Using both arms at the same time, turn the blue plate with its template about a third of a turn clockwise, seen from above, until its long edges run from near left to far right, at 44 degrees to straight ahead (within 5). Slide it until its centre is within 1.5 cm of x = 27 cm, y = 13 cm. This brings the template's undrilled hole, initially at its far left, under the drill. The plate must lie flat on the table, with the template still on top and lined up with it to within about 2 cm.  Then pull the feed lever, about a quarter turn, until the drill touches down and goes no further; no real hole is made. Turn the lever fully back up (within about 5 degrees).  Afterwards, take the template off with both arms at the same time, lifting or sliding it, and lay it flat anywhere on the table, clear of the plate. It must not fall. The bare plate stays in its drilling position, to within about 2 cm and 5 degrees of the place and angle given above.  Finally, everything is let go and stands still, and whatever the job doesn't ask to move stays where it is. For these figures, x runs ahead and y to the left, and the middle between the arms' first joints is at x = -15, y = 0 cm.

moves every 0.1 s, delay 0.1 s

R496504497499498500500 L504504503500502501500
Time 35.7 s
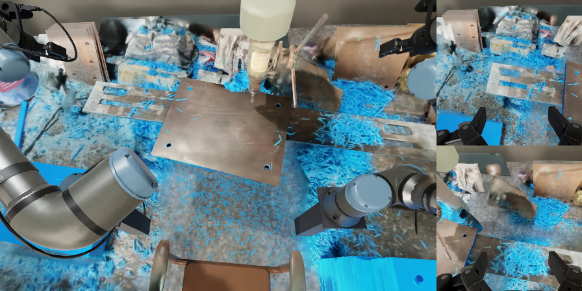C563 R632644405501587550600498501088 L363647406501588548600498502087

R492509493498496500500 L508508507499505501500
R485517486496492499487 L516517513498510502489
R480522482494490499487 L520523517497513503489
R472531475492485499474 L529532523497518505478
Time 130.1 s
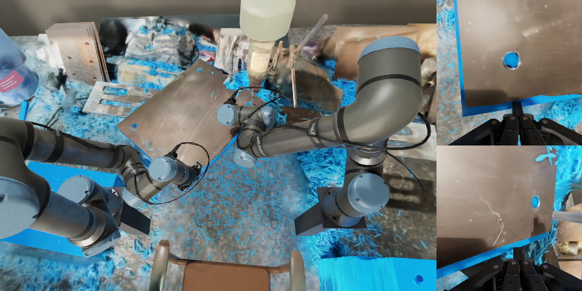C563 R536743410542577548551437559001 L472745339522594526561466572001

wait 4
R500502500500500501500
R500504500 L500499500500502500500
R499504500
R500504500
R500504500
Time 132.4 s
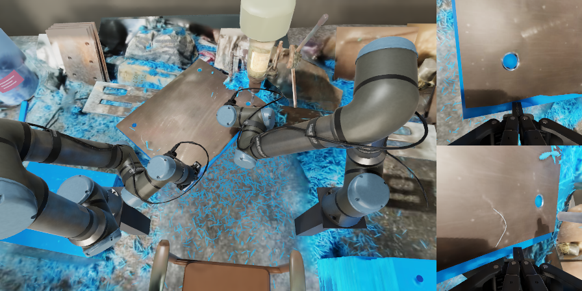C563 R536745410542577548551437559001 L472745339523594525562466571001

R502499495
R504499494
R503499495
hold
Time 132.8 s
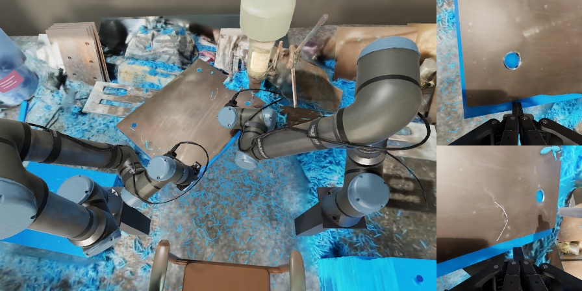C563 R537745408542578547551437559001 L472745339523594525562466571001

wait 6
R499500502
R498500503
R498500504
R498500503
R498501503
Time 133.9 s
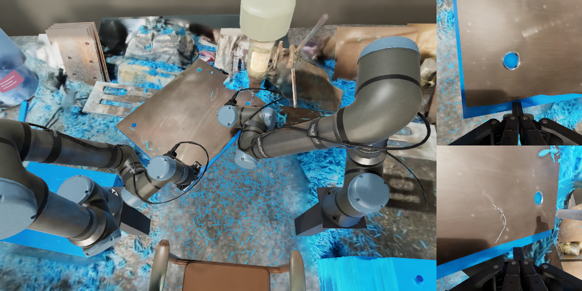C563 R536745409541578547551437559001 L472745339523594525562466571001

R498501503
R499501503
hold
hold
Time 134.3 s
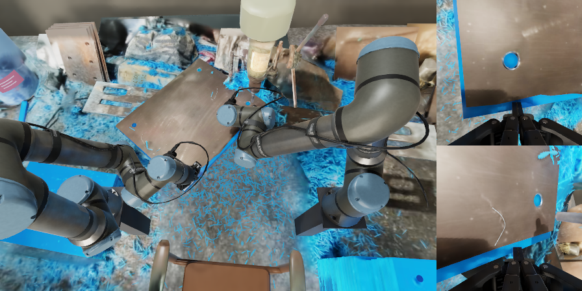C563 R536744410541578547551437559001 L472745339523594525562466571001

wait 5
R500501500 L500500500500501500500
R499501500
R498501501
R498500502
R498500502 L499501500
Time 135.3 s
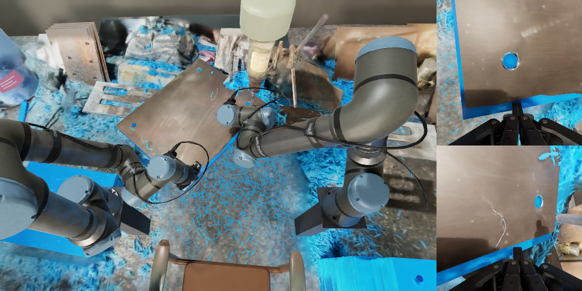C563 R535745410541578547551437559001 L472745339523594525562466571001

hold
L498501500
R499500501 L498500500
R498500501 L498500501
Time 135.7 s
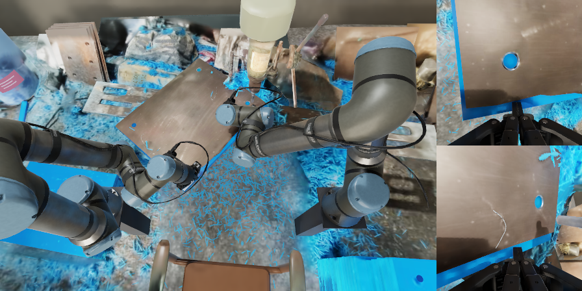C563 R535745411541578547551437559001 L472745339523594525562466571001

R498500502 L498500501
R498500501 L498501500
R499500501 L498501500
R499500501 L498501500
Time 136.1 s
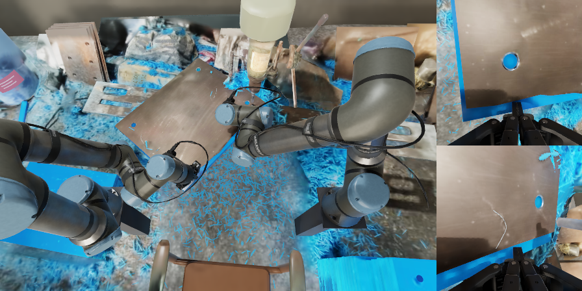C563 R534745411541578547551437559001 L471745340523594525562466570001

R498500501 L497501501
R498500502 L497501501
R498500502 L497500501
L497500501
R499499501 L497500501
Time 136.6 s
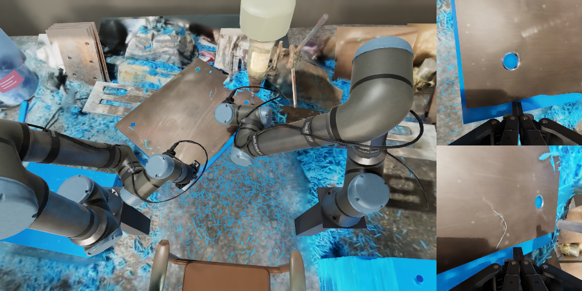C563 R534745412541578547551437559001 L470745340523594525562466570001

R498499501 L497501501
R498500502 L497501501
R498500502 L496501501
R498500502 L496501501
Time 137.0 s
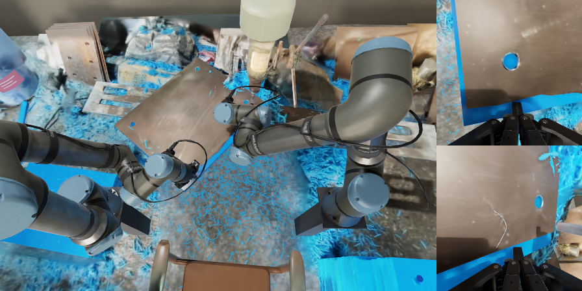C563 R533745412541578547551437559001 L470745341523594525562466570001

R498500502 L496501501
R498500502 L497501501
R498500503 L497501501
R497500503 L496501501
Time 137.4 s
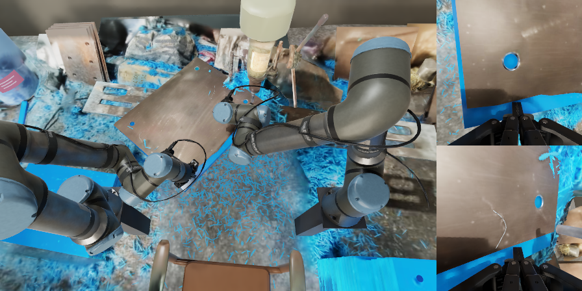C563 R532745413541578547551437559001 L469745342523594525562466570001

R497500503 L496501501
R498500503 L497500501
R499500502
R499500502 L498500501
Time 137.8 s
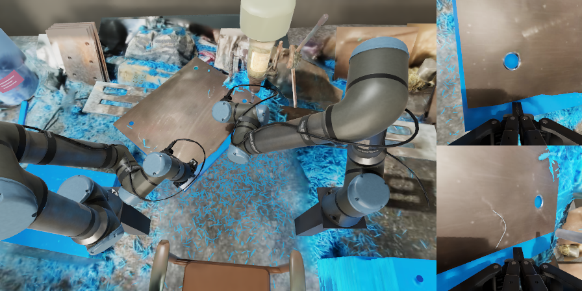C563 R532745414541578547551437559001 L468745342523594525562466571001

R498500502 L498501501
R498500502 L498501501
R498500502 L498501500
R498500502 L498501501500499500500
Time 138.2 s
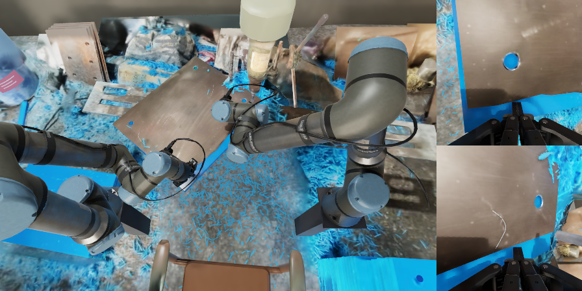C563 R531745415541578547551437559001 L468745343523594525562466570001

R498500503501499499500 L498501501
hold
R499500502 L498500500
R498500501 L498500500
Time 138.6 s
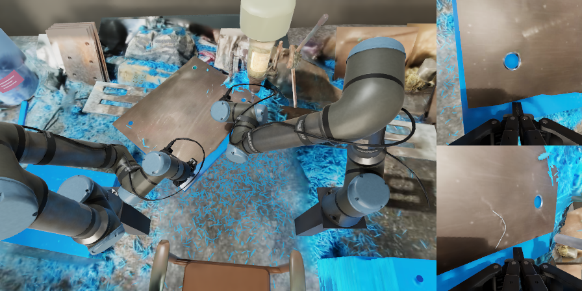C563 R531745416542577548550436558001 L468745343523594526561466571001

R498500502 L498500501
hold
R499500502
R499500502 L499501501
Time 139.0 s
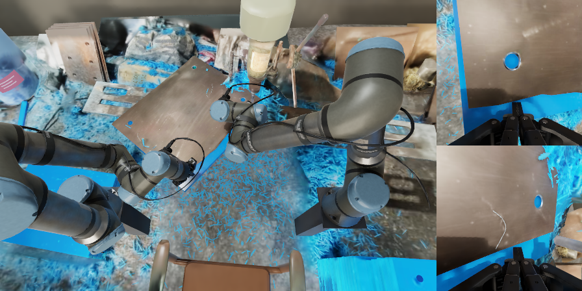C563 R530745416542577548550436559001 L467745343523594526561466571001

R498499502 L498501501500499500500
R499500501
hold
hold
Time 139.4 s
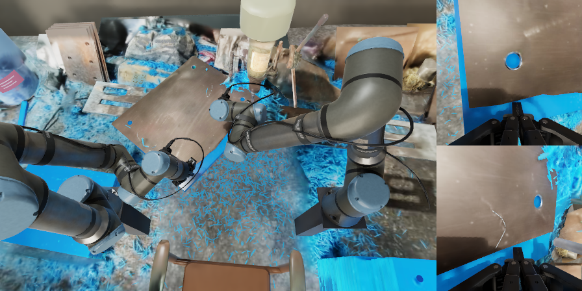C563 R530745417542577549550436558001 L467745343523594526561466571001

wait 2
R499500501500499501500 L500500501
R499500503 L500499502
R498499504 L500499502500499500500
R499499503500499500500 L500499502
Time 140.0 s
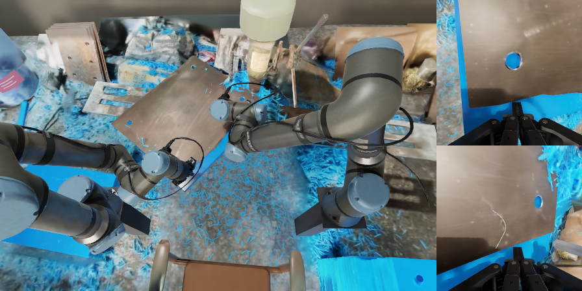C563 R529745417541577549550437559001 L467745344522594526561466572001

R497499503 L500500502
R497500504 L500500502
R497500504 L500499502500499500500
R497500505500499500500 L500499502
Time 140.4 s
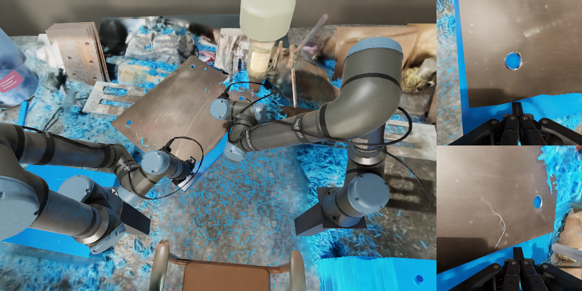C563 R528745419540577549549436559001 L466745345522594526560466572001

R497499505 L499499502
R496499506 L500499503
R496499506500499500500 L500499503500499500500
R495500506 L500500503
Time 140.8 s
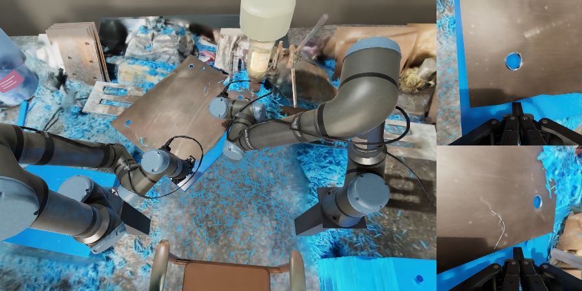C563 R527745421540577550549436560001 L466745345522594526559466573001

R495500506500498500500 L500500503500498500500
R495499506 L499500504
R495499507 L500499504
R495499507500499500500 L499499504500499500500
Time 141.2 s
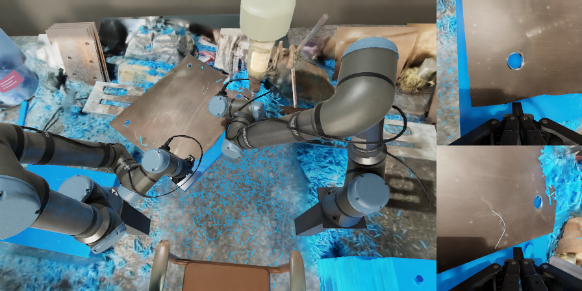C563 R526745423539577550547436561001 L465745347521594527558466574001

R495500507 L499500503
R495500506500498500500 L499499503500498500500
R495500507 L500499504
R495499507 L500500503
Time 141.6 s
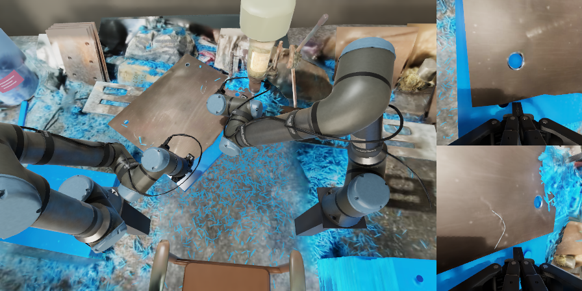C563 R524745425538577551546436562001 L465745348520594527557466575001

R495499507500499500500 L500500504500499499500
R495499506 L499500503
R495500506500498500500 L499500503
R494500507 L499500503500499500500
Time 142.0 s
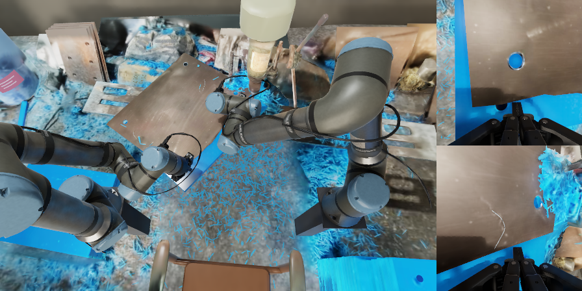C563 R523745427538577551545436562001 L464745349521594528556466576001

R494500507 L499499503
R494499507500499500500 L499499503500498500500
R495499506 L499499504
R495499506500498500500 L499500504
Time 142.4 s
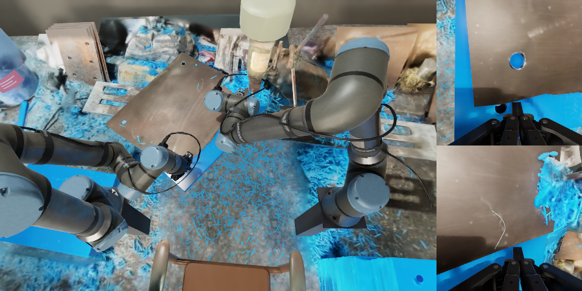C563 R521745430537577552544436563001 L463745350520594528554466577001

R495500506 L499500504500499500500
R495500506 L500500503
R495499507500499501500 L499500503500498500500
R494499507 L499499504
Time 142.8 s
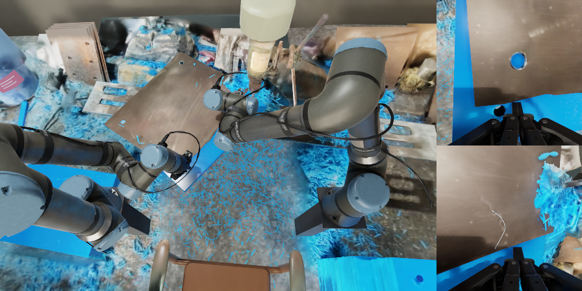C563 R519745432536577552543437564001 L463745351519594528553466577001

R494499507500498500500 L499499504
R494500506 L500499504500499500500
R495500506 L500499503
R495500506500499500500 L500499504500498500500
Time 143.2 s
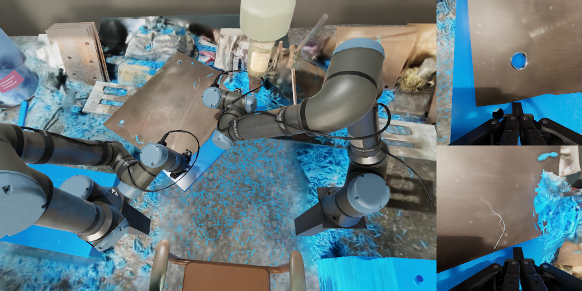C563 R517745434535577553542436565000 L462745352519594529552466578001

R495500506 L499500504
R495500506500498500500 L500500504
R494500507 L500500503500499500500
R495499506 L500499503
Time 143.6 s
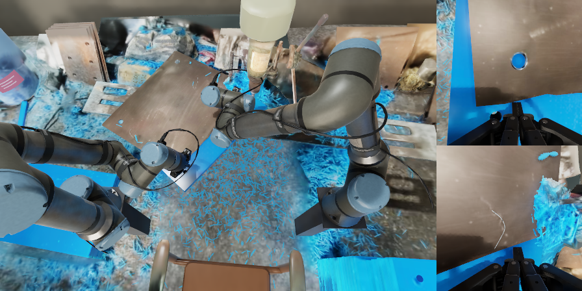C563 R516745436534577553541436566001 L462745353518594529551466579001

R494499506500499501500 L500499504500498500500
R495499506 L500499504
R494500507500498500500 L500500504
R495500506 L500500503500499499500
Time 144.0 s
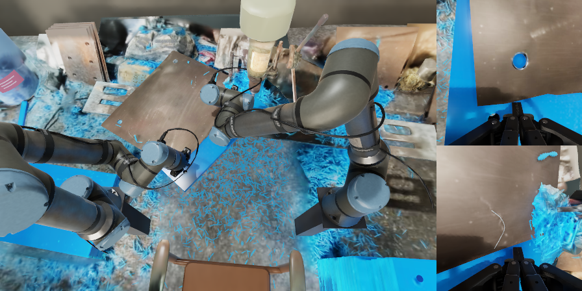C563 R514745439533577554541437566000 L461745355518594529549466580001

R495500506500498500500 L500500503
R495500506 L500499503500498500500
R494500507500498500500 L499500503
R494500506 L499500503
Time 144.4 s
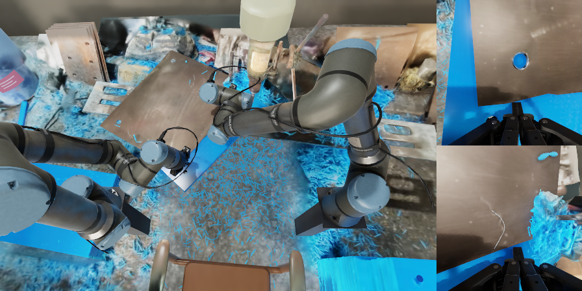C563 R512745441532577554539437567001 L461745356517594530548466581001

R494499506500498500500 L500500503500499499500
R495499506 L500500503
R495499507 L500500503499498500500
R495500507500499500500 L500500503
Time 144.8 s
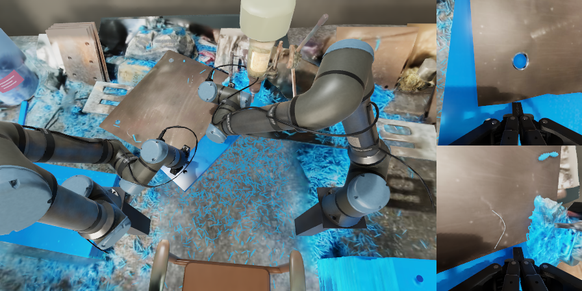C563 R510745443531577555538437568001 L461745357517594530546465582001

R494500506500498500500 L500500503500498500500
R495500506 L500499504
R494499506501498501500 L500500504
R495499506 L500500503500499500500
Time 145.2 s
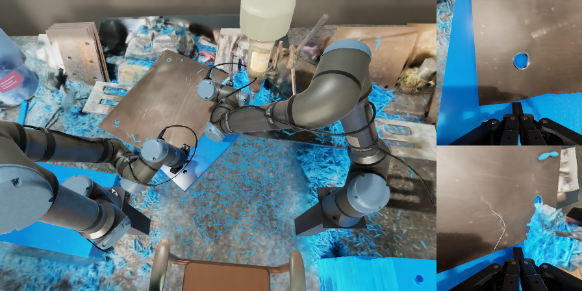C563 R509745445530577556537437568001 L460745358517594530545465582001

R495500506 L500500503
R495501506499499500500 L500500503500498500500
R495501506 L501500504
R495501505499498499500 L501500504500498500500
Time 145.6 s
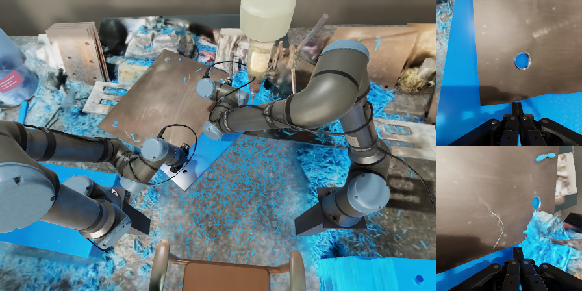C563 R507744448529577556536437569000 L460745359516594531543466583001

R495501505 L501499504
R495502505500498500500 L500499503500498500500
R496502506 L501499504
R500500500 L500500500
